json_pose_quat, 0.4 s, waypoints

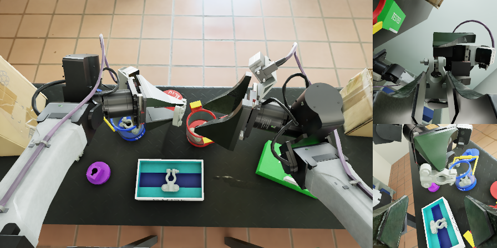R 306 -7 246, 26 97 0, 84 -22 -50, 84. L 327 56 235, 25 -93 -28, 49 -13 86, 29. Camera 102 30 702, 38 1 -93, 1 -100 0
{"right": {"position": [0.306, -0.007, 0.246], "rotation": [0.560, -0.654, -0.272, -0.430], "gripper": 0.084}, "left": {"position": [0.327, 0.056, 0.235], "rotation": [0.597, 0.749, 0.282, -0.056], "gripper": 0.029}}

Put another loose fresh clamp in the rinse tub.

{"right": {"position": [0.308, -0.006, 0.246], "rotation": [0.558, -0.655, -0.269, -0.433]}, "left": {"position": [0.327, 0.055, 0.239], "rotation": [0.600, 0.748, 0.278, -0.054], "gripper": 0.000}}
